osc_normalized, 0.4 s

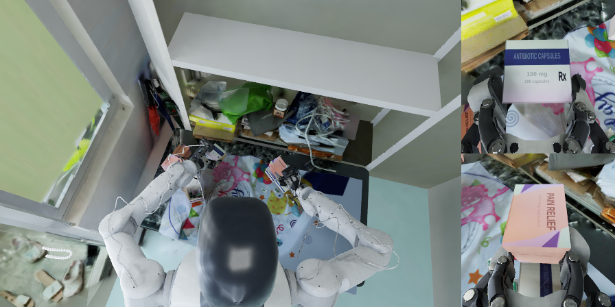R 505 -254 105, 78 52 -35, 55 -83 0, 58. L 568 84 158, 60 -55 -57, -67 -74 0, 79. Camera 51 -7 1343, 41 1 -91, -1 -100 -1

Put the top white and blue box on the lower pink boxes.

[0.000, 0.001, -0.028, 0.000, 0.000, 0.000, 0.70, 0.077, 0.333, -0.001, 0.010, 0.004, 0.122, 0.36]
